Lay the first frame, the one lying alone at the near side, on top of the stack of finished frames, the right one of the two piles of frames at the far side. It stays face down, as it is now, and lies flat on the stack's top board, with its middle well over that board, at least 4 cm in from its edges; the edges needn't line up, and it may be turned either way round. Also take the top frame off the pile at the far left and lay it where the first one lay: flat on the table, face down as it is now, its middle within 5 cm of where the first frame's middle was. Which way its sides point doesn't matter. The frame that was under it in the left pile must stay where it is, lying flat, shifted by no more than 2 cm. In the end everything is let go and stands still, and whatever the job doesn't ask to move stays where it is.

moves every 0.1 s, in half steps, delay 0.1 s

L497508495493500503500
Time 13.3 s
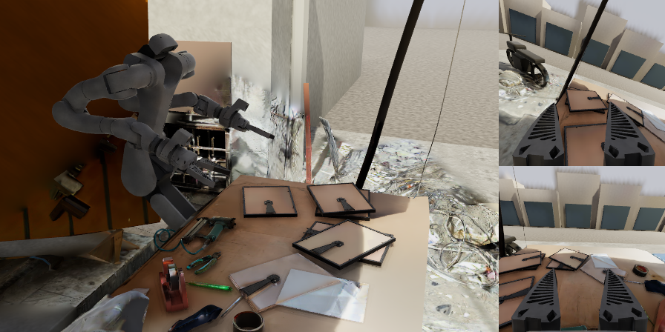C520 R480651630587535465464498407119e335611708 L525650752589535470481469407119e367614795

L495518491489500506500
L491534484480500513490e509508516
L488542478473500518490e512510522
L484550475472502520487
L484552473470500521492
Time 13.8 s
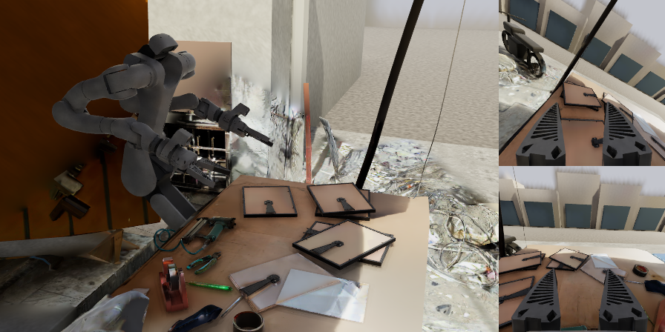C520 R480651630587535465464498407119e335611708 L523658748585538463486450415104e369616796

L485552471470498523488
L487552471470498523492e519522518
L486552473469498525489e523522532
L486554475474500524493
L485554471473500526488
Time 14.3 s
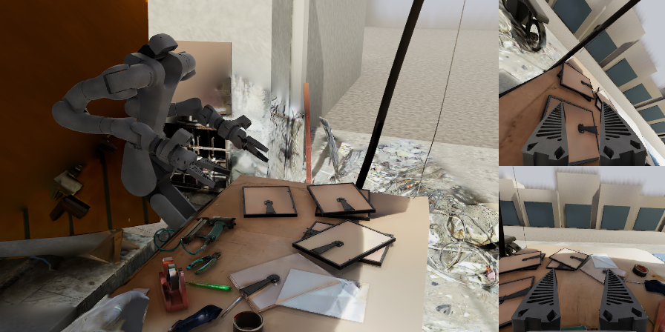C520 R480651630587535465464498407119e335611708 L519669742577543454499428430086e372621796

L485554471473498526491e522524512
L485552469473496526488e524520525
L486552475475496526492
L495530485485498516500
L495526485489498514492e517508529
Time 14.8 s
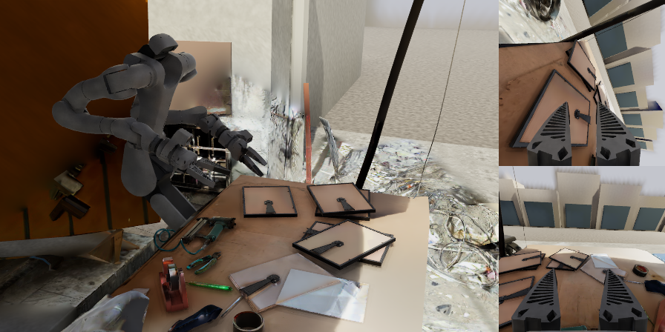C520 R480651630587535465464498407119e335611708 L516682736568548445518416449066e377626798

L491526482487498516492e519504542
L490532490489498516500
L493524491490498512500
L497516491492498509493e514502525
L495514491495500507493e515498533
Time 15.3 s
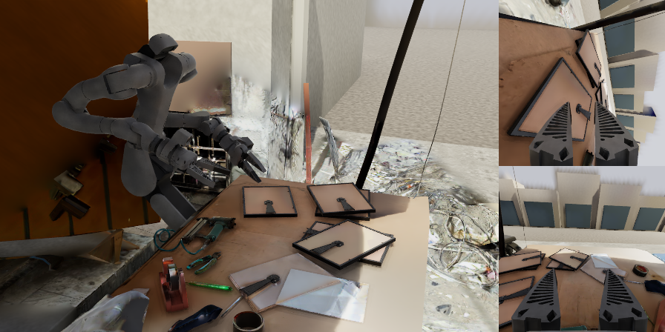C520 R480651630587535465464498407119e335611708 L514688732564551442529414458056e381628802

L497514495497498508500
L497514495495498507500
L499510494495498505500
L497510495495498505500e509500518
L497506493495498505500e511500520
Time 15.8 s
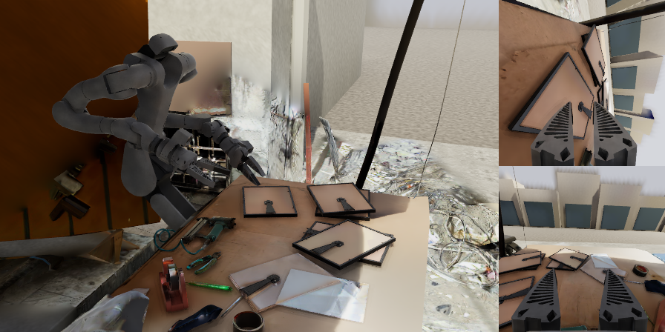C520 R480651630587535465464498407119e335611708 L514691731561552440534415461050e383629806

L498508500
hold
hold
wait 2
L496508501498502502500
L493516503
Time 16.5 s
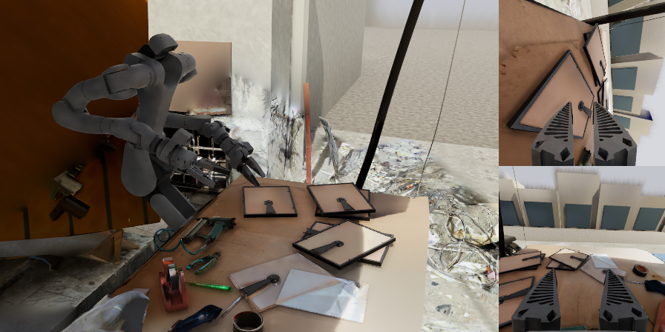C520 R480651630587535465464498407119e335611708 L513692731560552440537415463050e384628808

L491522505
L489524504500504500500
L483526505
L479522506
L474520508
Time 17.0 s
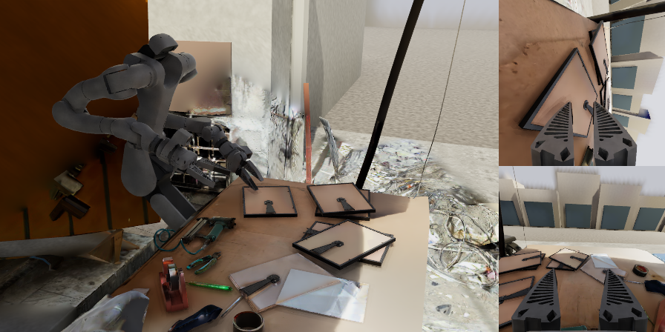C520 R480651630587535465464498407119e335611708 L511697732560552438536414463050e384627810

L474518508
L455516514
L437516522
L428516526
L428514528
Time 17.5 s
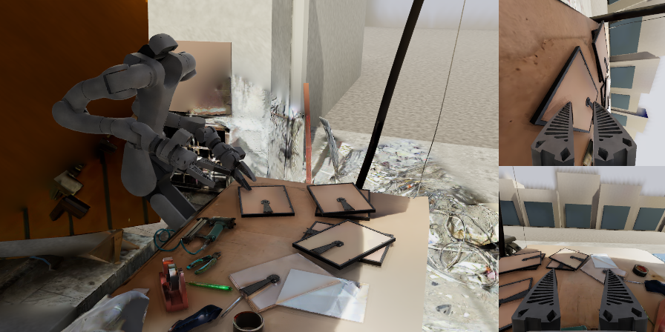C520 R480651630587535465464498407119e335611708 L501698735560550437535413465049e378620811

L428514530
L430514530
L430514530e475440518
L431514533e477440518
L428514530
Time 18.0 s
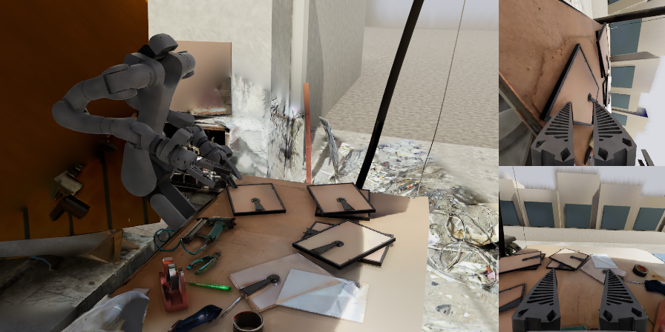C520 R480651630587535465464498407119e335611708 L486698741560550438535413464049e370606813

L428514528
L428514528
L430514528
L448500521
L467486513
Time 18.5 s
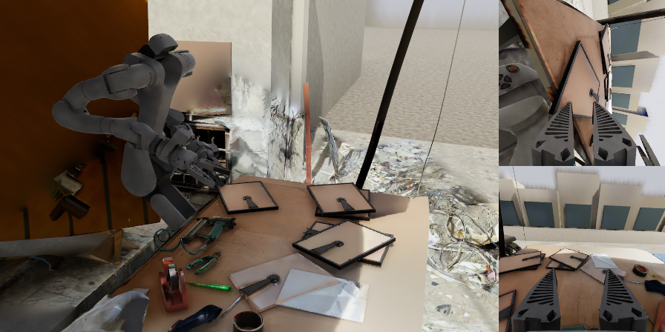C520 R480651630587535465464498407119e335611708 L472698746560550438536414464048e366595814

L468474523498502498500
L463470536493502493500e501456518
L456488545492500490500
L460500542492500490500
L467506537493500493500
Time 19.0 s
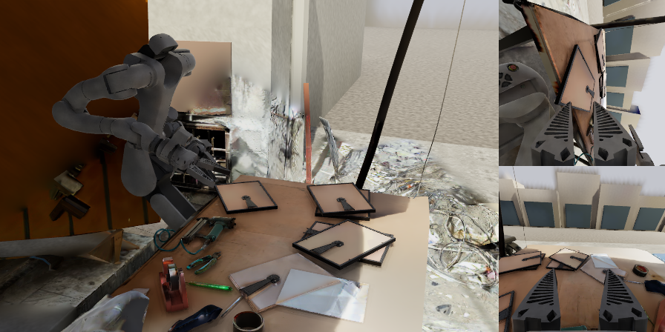C520 R480651630587535465464498407119e335611708 L464692753562544435531410469049e365587817

L476504530495502493500
L487502518497502495500
L489502514497502495500
L489502514e499510496
L489502514499500496500e497508493
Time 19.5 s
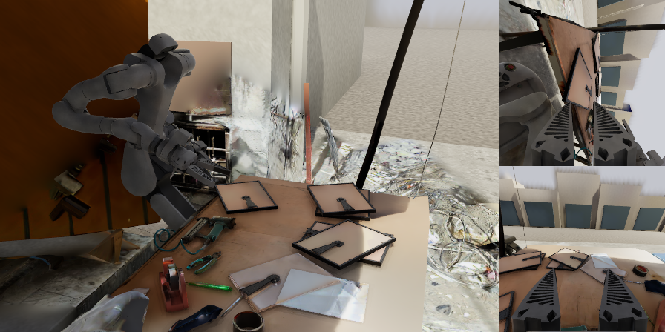C520 R480651630587535465464498407119e335611708 L459693759564538433526407473049e367588819

L488500508
L488502508496502497500
L491500507
L492502509498502498500
L494500509499500496500
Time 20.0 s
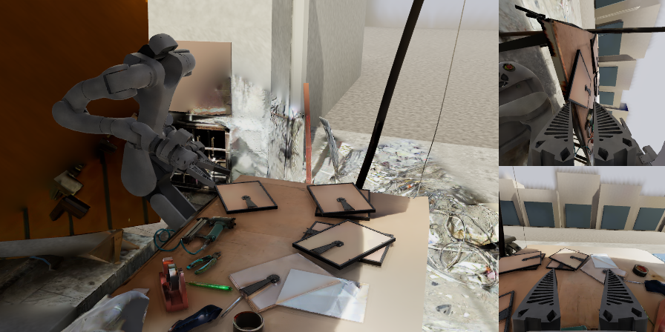C520 R480651630587535465464498407119e335611708 L456692761565534432525406477049e367589819

L497502506e497506493
hold
hold
L496500499
L496500499
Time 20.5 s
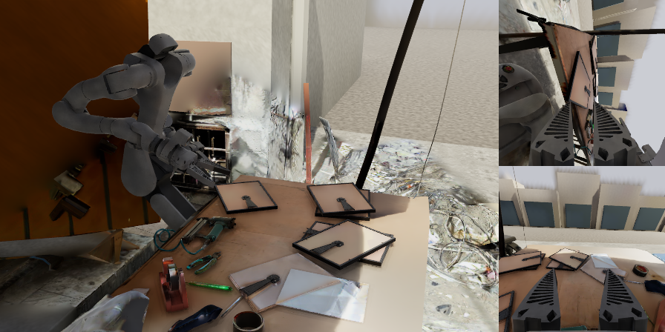C520 R480651630587535465464498407119e335611708 L456693762566533432523406477049e367590819

hold
hold
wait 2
L500518498496500497500
L503534494493498493500
L510554490488496486500
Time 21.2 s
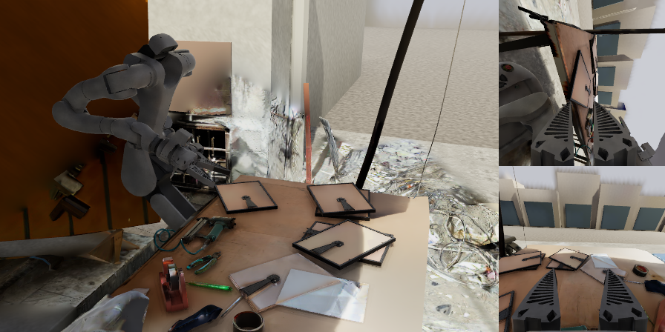C520 R480651630587535465464498407119e335611708 L455695762566531431522405478049e369593819

L514566490487494483500
L516548493492496488500
L527528482494498489500
L533520471492500488500
L538514468492500490500e536550502
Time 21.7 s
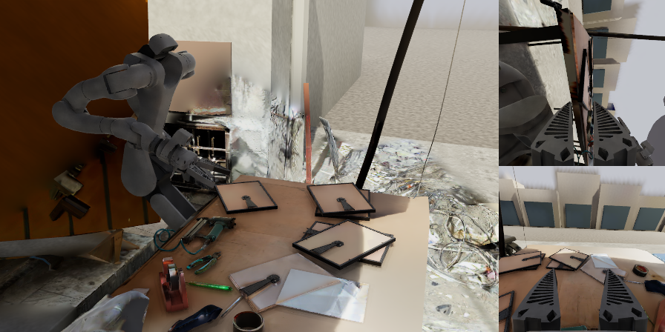C520 R480651630587535465464498407119e335611708 L458706759570518431513402488049e376612817

L537506472493500491500e530536503
L534500480495498491500
L530500479497498493500
L519500487498498498460
L507500495500500498460
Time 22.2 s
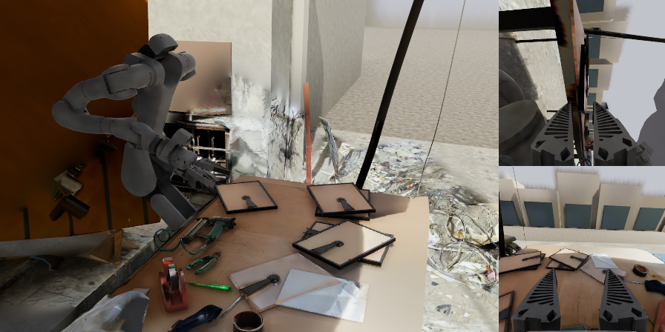C520 R480651630587535465464498407119e335611708 L465708752571510430507401493040e382620816

L502500498500500500470e507500507
L502498498500500500480
L503498505500498498480
L504498503500498498480
L502484500498500498490
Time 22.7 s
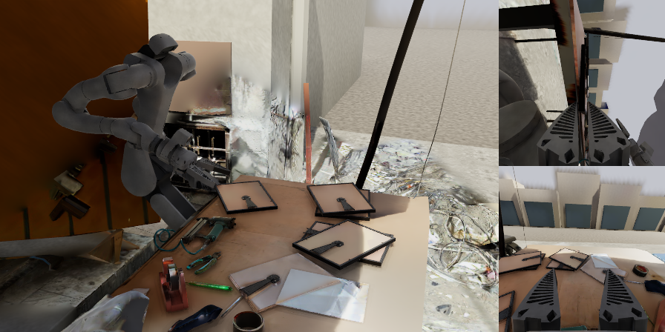C520 R480651630587535465464498407119e335611708 L465708752571510430507400493021e382620817

L502468500497500495490
L502452502495498495490
L502440502493498495490
L500460502494500497490e498482514
L498484502e506494513
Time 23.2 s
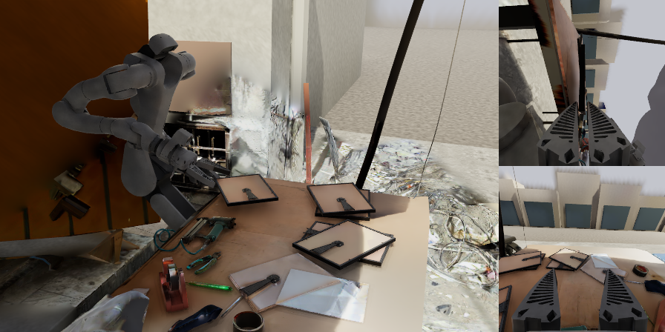C520 R480651630587535465464498407119e335611708 L466699752571506430504400496021e380617818

hold
hold
hold
hold
hold
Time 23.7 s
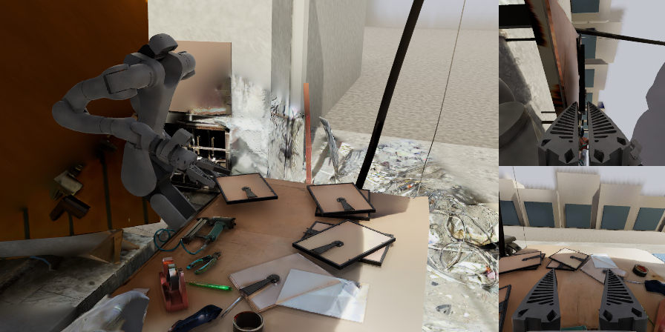C520 R480651630587535465464498407119e335611708 L465698752571505430503400496021e380616819

hold
hold
hold
hold
hold
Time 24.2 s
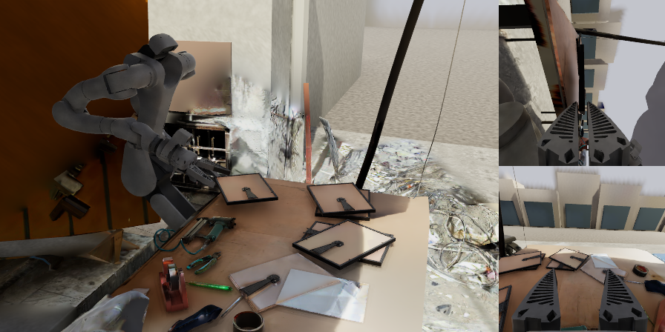C520 R480651630587535465464498407119e335611708 L465698752571505430503400496021e380616819

hold
hold
L505480497498500498490
L508460491498502498490
L520438477498506498490
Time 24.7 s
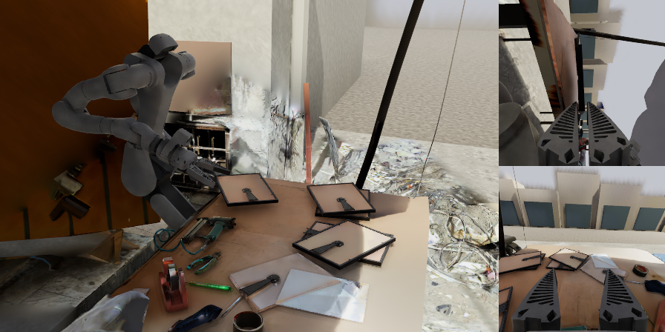C520 R480651630587535465464498407119e335611708 L466696752571504430502400497021e380615819

L528426466496508499490
L539448454496508499490
L542478446500508500490
L548488443500508500490
L533488461498506500490
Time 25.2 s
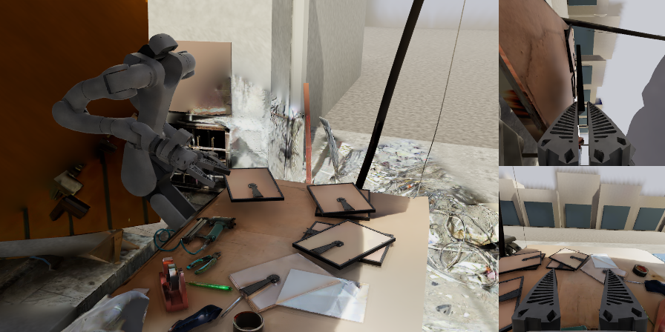C520 R480651630587535465464498407119e335611708 L475685742567503426501400498021e379612821

L531494461498506500490
L541500450498506500490
L551494442498508500490
L535494460
L532494457
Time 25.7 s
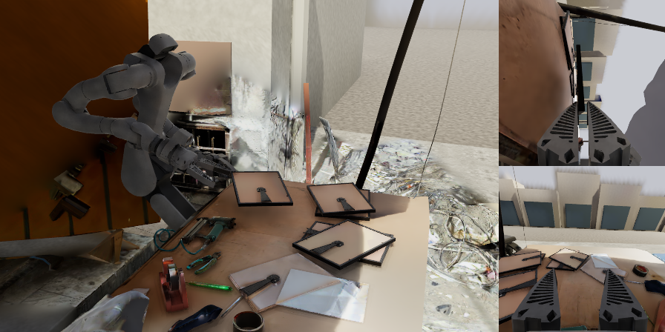C520 R480651630587535465464498407119e335611708 L485684731564502423501400498021e383619819

L540500448500506500490
L549494442498508500490
L535494460
L534494457
L540498446500504500490
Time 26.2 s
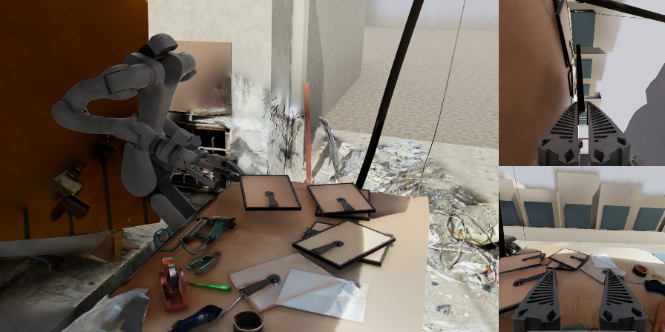C520 R480651630587535465464498407119e335611708 L495684720561502421501400498021e389628816

L547496439
L534494459
L532496459498504500490
L538500446
L546496437
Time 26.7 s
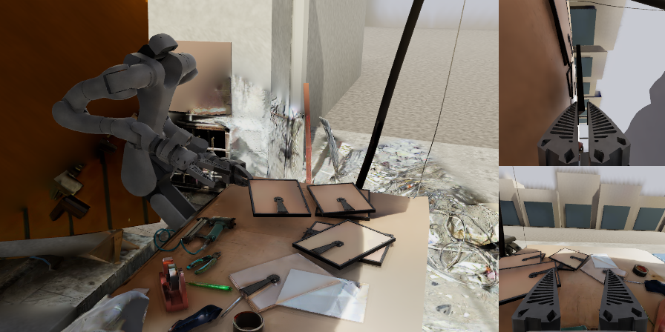C520 R480651630587535465464498407119e335611708 L503684709559502419501400498021e395634812

L532496459500502500490
L530498458
L536500445500504500490
L544498437
L530498457
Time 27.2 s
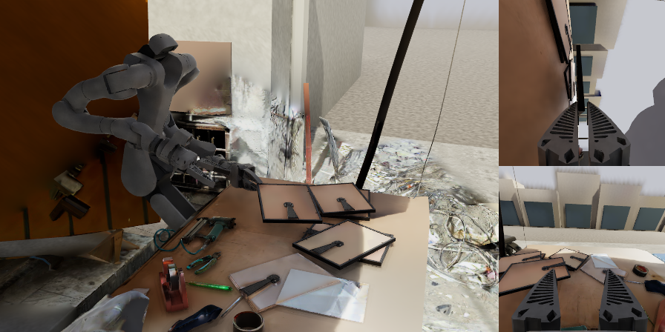C520 R480651630587535465464498407119e335611708 L513684697558502418502400499021e402642805

L528500456
L536504445
L545500439
L535498460
L534498459500502498490
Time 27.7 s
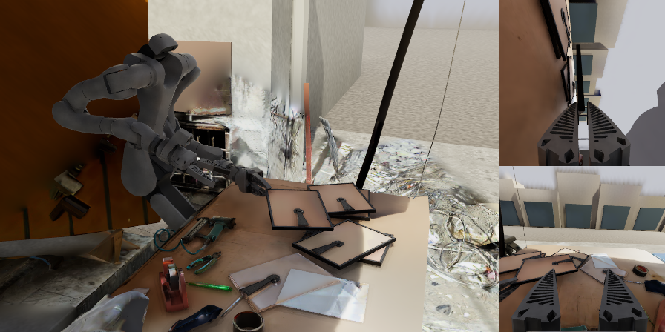C520 R480651630587535465464498407119e335611708 L521684684557502418502400499021e410648798

L540502446
L546500437
L534498459
L534498459
L540502446502502498490
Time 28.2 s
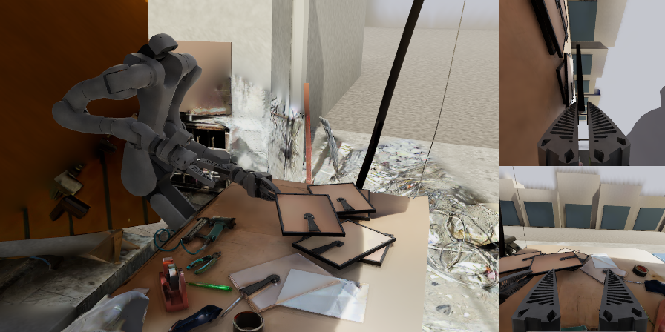C520 R480651630587535465464498407119e335611708 L529685673557501418501400499021e420652790

L546498437
L536496458
L534496457
L540500446
L546498437500502500490e569504467
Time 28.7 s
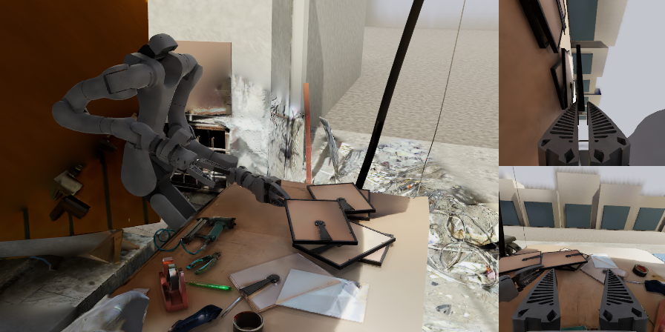C520 R480651630587535465464498407119e335611708 L538685659556502417501400499021e431654782

L534496457e556502483
L534510465
L535522460
L533518453502502498490
L524508466
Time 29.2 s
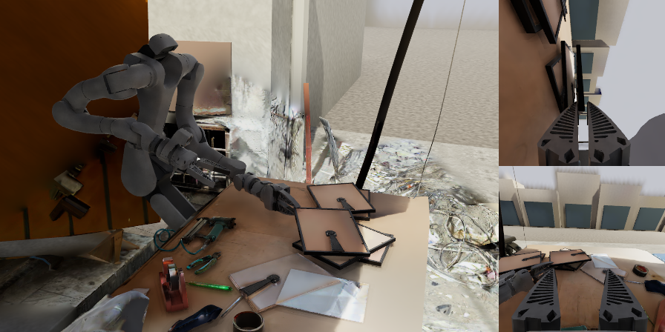C520 R480651630587535465464498407119e335611708 L546689648555502417502400498021e443654775

L516514480504500501490
L508522487508500503490
L504526490508502503490e520498503
L501528494508502503490e521498506
L506524501508500501490
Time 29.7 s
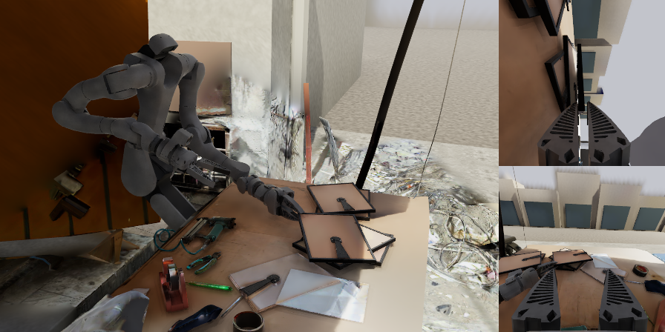C520 R480651630587535465464498407119e335611708 L548692645554505416504400496021e449654772

L504520501506500501490
L500520500506500503490
L500522500508500503490
L500520500506500503490
L500520500506500503490
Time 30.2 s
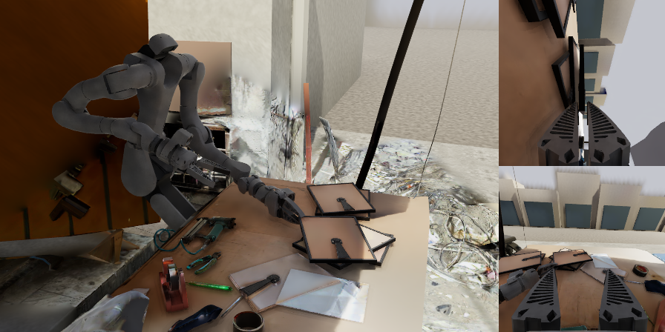C520 R480651630587535465464498407119e335611708 L548696645555509417505400493021e451653773

L500520500506500503490
L500514500506500501516e509498508
L500510500504500501516e509498508
L503508505502500500515
L504504503
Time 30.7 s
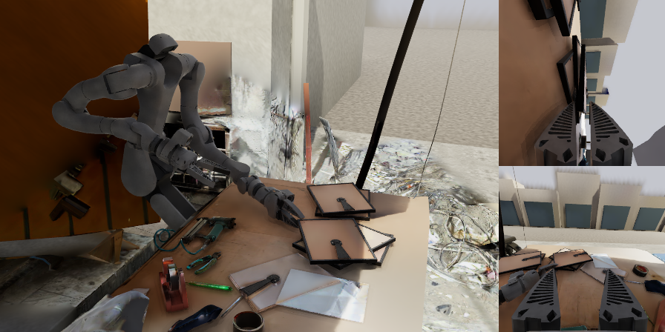C520 R480651630587535465464498407119e335611708 L548698645554511417506401491033e451653774

L502506502
L502504502
L502504502
L502504500
hold
hold
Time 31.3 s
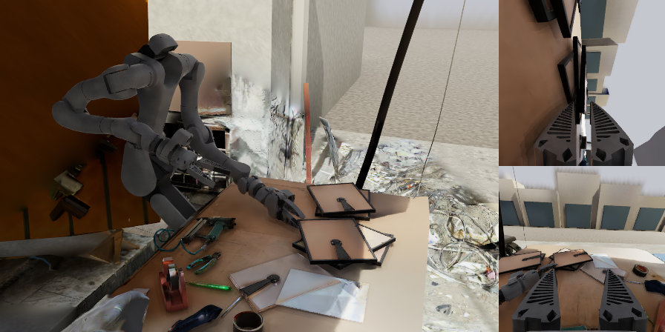C520 R480651630587535465464498407119e335611708 L548698645554512417507401490035e451653775

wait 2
L489500516
L478498531
L467498551502500500500
L463496563504500503500
L471498548
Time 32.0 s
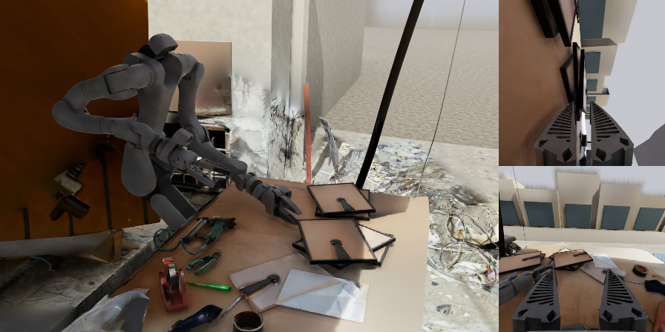C520 R480651630587535465464498407119e335611708 L545697652555512417506401489035e445654779

L484488544507502505500
L496476556511502508500
L499466563511502508500
L497476564509502506500
L498482567508502503500
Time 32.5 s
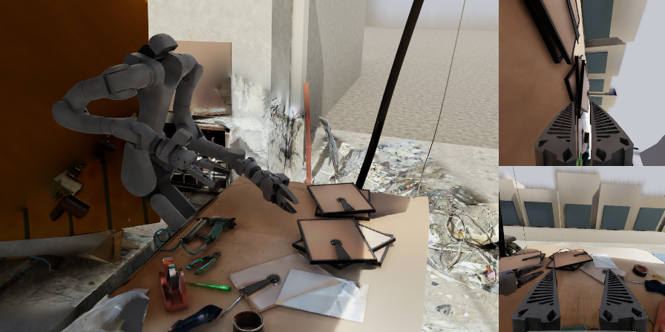C520 R480651630587535465464498407119e335611708 L544691669554522419512403481035e436654791

L500490569507502505500
L495494538
L495496538
L500494557502502502500
L504496572506502503500
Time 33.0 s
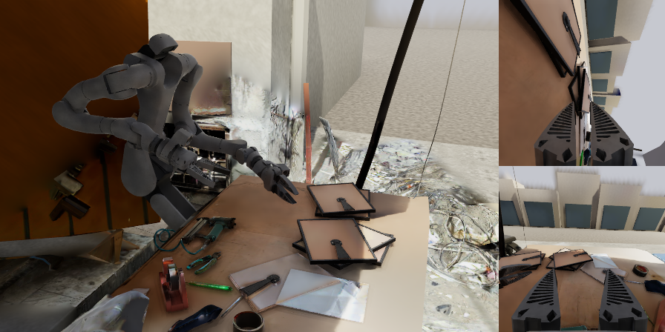C520 R480651630587535465464498407119e335611708 L546689684553527419514404477035e433652799

L495498538
L497500538502504500506e493494515
L502498557502504502506
L503498565503502505500
L497500538
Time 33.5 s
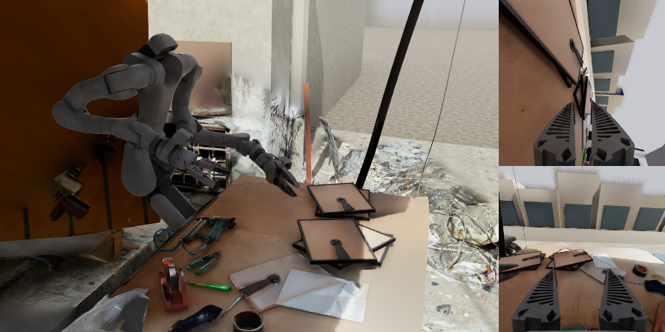C520 R480651630587535465464498407119e335611708 L548688697552530420515405475040e433649806

L499500538
L506500556502502502500
L508504568
L501504539
L503506539504502501500
